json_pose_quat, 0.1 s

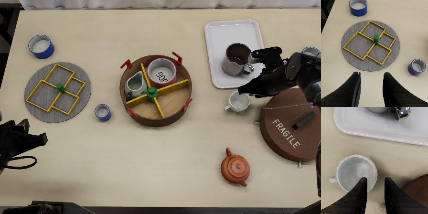R 370 -270 102, 21 16 -96, 27 -96 -9, 21. L 198 321 245, 73 10 -68, 13 -99 -1, 27. Camera 8 -16 849, 37 3 -93, 3 -100 -1
{"right": {"position": [0.370, -0.270, 0.102], "rotation": [0.064, -0.983, -0.129, -0.117], "gripper": 0.021}, "left": {"position": [0.198, 0.321, 0.245], "rotation": [0.030, -0.914, -0.057, -0.400], "gripper": 0.027}}

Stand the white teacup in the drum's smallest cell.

{"right": {"position": [0.369, -0.265, 0.070], "rotation": [0.062, -0.981, -0.132, -0.124], "gripper": 0.020}, "left": {"position": [0.198, 0.321, 0.244], "rotation": [0.030, -0.914, -0.058, -0.401], "gripper": 0.028}}
